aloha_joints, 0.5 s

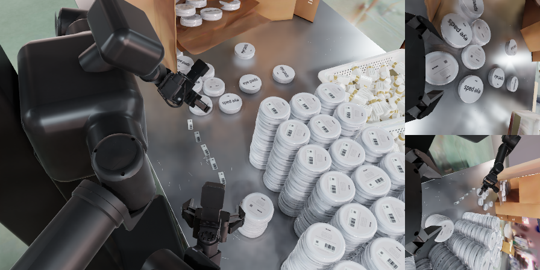R joints 84 -40 -45 -154 -28 11 39, 185 -209 220, 41 71 -57, 87 -49 0, 107. L joints 15 57 -26 -124 83 12 63, 334 293 25, 54 20 -82, 35 -94 1, 107. Camera 16 -551 1016, 22 56 -80, 93 -35 1
[0.258, 0.993, -0.453, -2.162, 1.454, 0.215, 1.103, 1.00, 1.458, -0.697, -0.785, -2.686, -0.480, 0.186, 0.674, 1.00]

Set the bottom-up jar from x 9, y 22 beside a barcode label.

[0.210, 0.949, -0.481, -2.085, 1.431, 0.237, 1.068, 0.62, 1.458, -0.697, -0.785, -2.686, -0.480, 0.186, 0.674, 1.00]
